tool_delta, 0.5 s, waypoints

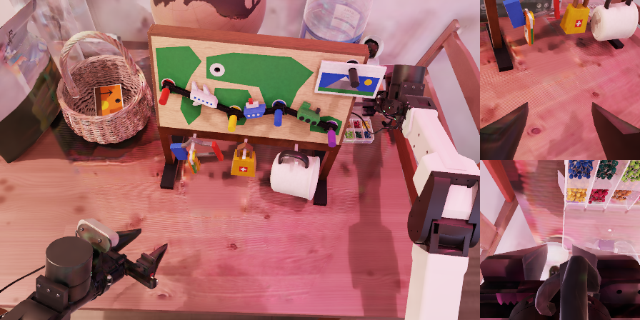R 365 779 651, 3 72 69, -100 5 -1, 30. L -143 719 258, 55 51 66, 83 -22 -52, 64. Camera 849, 3 85 52, 100 -3 0

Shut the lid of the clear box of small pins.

R502499521496501503502 L500500500500500500501
